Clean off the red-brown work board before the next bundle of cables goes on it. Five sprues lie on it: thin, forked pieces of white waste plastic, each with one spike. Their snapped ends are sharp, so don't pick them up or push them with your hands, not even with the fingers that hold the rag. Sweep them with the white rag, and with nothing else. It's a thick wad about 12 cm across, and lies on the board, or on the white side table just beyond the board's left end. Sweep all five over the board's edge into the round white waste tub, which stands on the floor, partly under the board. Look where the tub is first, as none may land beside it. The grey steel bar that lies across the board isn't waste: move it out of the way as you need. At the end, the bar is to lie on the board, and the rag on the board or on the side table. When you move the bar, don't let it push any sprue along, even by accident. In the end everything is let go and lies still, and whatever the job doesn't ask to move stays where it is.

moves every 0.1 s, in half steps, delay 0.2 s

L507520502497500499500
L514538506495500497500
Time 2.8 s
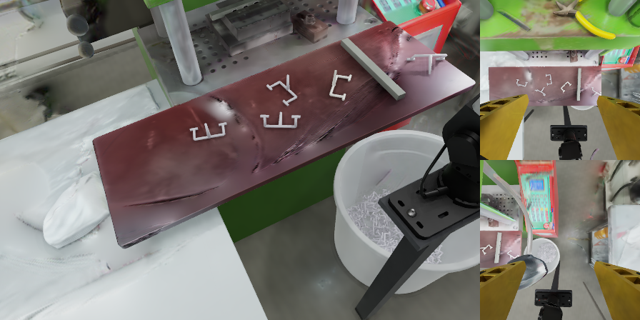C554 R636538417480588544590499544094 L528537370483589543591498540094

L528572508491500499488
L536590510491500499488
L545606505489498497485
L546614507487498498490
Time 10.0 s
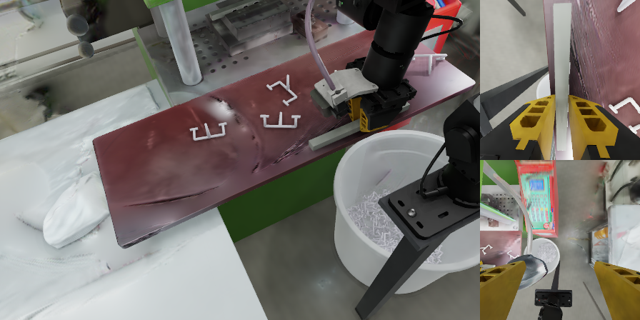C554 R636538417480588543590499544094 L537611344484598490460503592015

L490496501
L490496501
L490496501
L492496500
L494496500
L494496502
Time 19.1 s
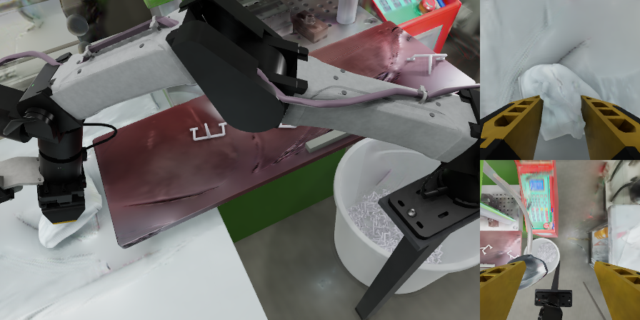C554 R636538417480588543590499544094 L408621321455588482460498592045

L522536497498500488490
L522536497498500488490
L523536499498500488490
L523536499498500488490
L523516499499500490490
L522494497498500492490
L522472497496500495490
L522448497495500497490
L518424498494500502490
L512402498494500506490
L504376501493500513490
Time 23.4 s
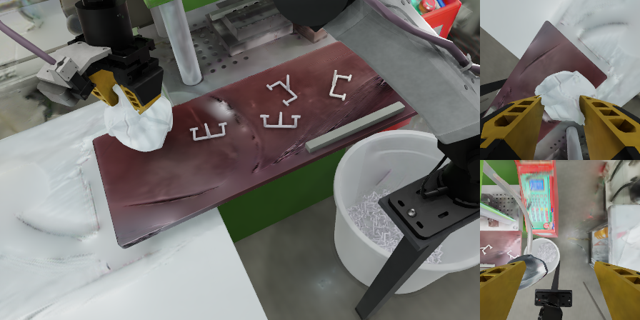C554 R636538417480588543590499544094 L450582336490596475409501542045

L498504501
L498504501
L498504501
L498504501
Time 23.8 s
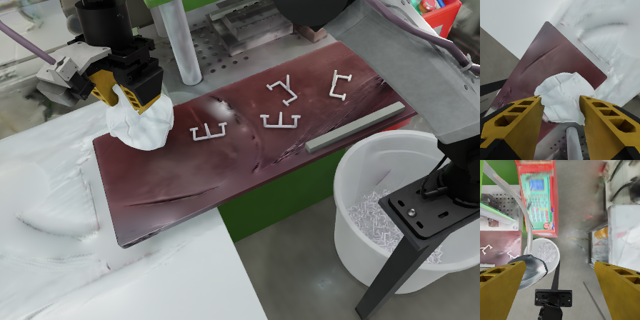C554 R636538417480588543590499544094 L450582336490596475409501542045

L498504501
L498504501
L498504501
L500506500
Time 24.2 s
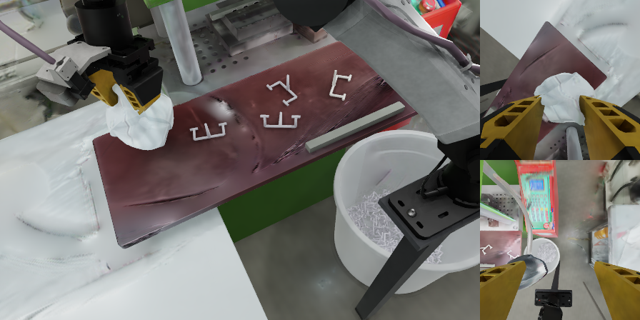C554 R636538417480588543590499544094 L450582336489596475409501542045

L502508499
L502508499
L502508499
L502508499
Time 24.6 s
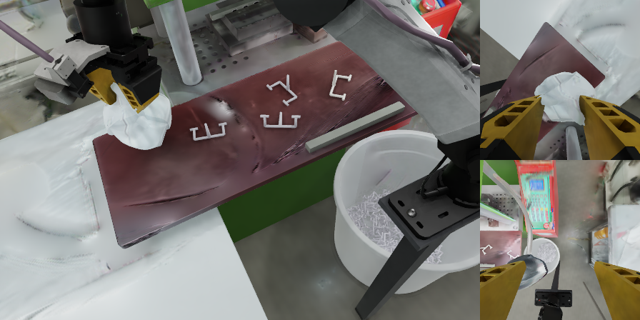C554 R636538417480588543590499544094 L449581336489596475410500543045

L502504499
hold
hold
hold
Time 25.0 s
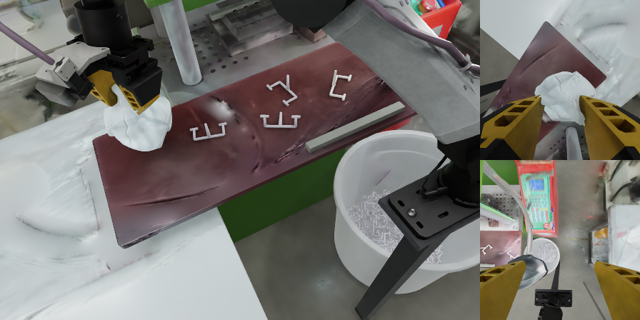C554 R636538417480588543590499544094 L449582336490596475410501543045

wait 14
L503518491
L508536479
L509544468
L505522461503500510490
L487504458504498513490
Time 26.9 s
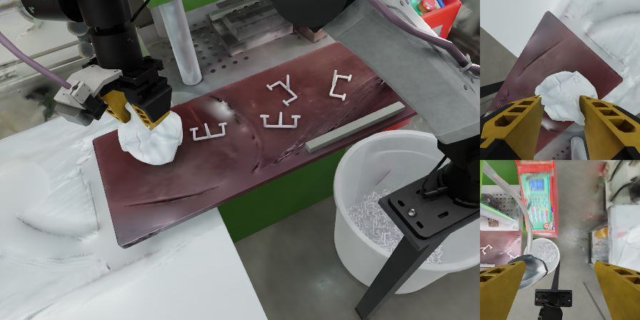C554 R636538417480588543590499544094 L452593335495596473410508543045

L480512456505496511490
L474528462504498507490
L474540470
L470538478
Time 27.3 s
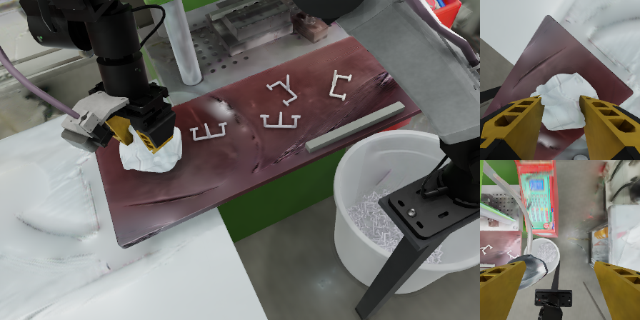C554 R636538417480588543590499544094 L450599328491596473410504543045

L472546477
L482534483
L486518490
L489514491
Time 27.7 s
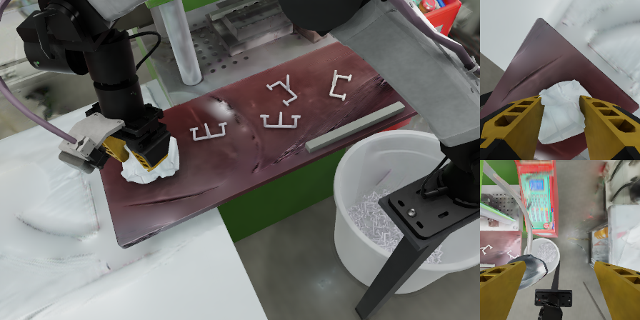C554 R636538417480588543590499544094 L447604326490596473410502544045

L489512493
L489512493
L489512493
L491510492
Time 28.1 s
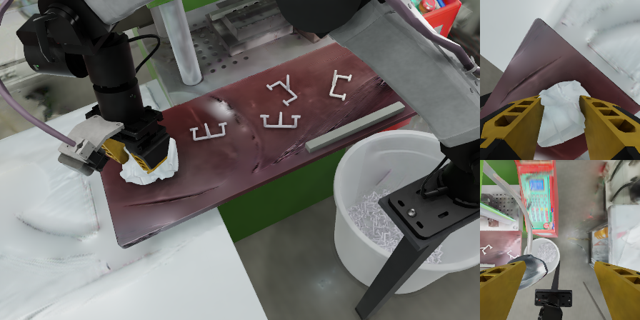C554 R636538417480588543590499544094 L447604326490596474410503544045

L492508496
L495506497
L495506497500498500524
L496506499500498500524
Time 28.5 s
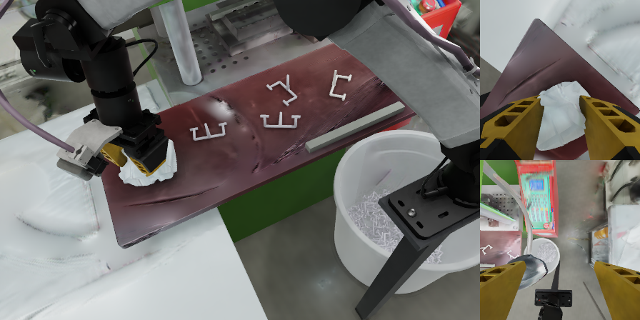C554 R636538417480588543590499544094 L446605325490596475410502543045

L496506499500498500520
L495498504
L495496504
L497496503
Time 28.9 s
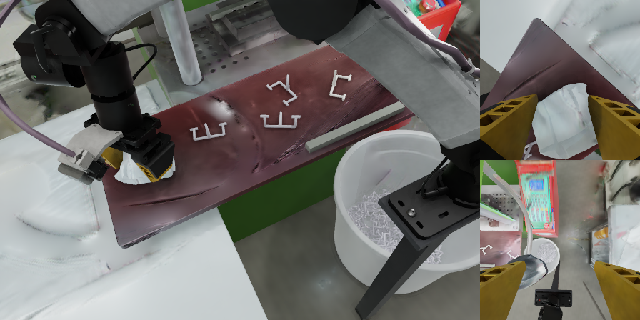C554 R636538417480588543590499544094 L446606324491596475410502543067

L499474503500500500507
L501454502500502500507
L501450504500516500506
L500450506500530500500
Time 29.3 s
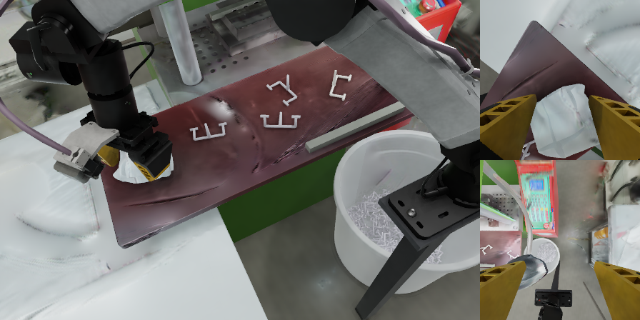C554 R636538417480588543590499544094 L445605324490596475410502543072

L503454510499554498500
L504454511501574496500
L508452512501586496500
L508446512501594496500
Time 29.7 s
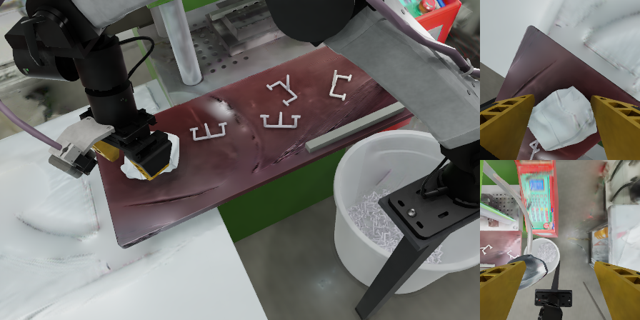C554 R636538417480588543590499544094 L445604325491597476417506556076

L508442512501596497500
L507444510501598497500
L509446510501598496500
L511448509501600496500
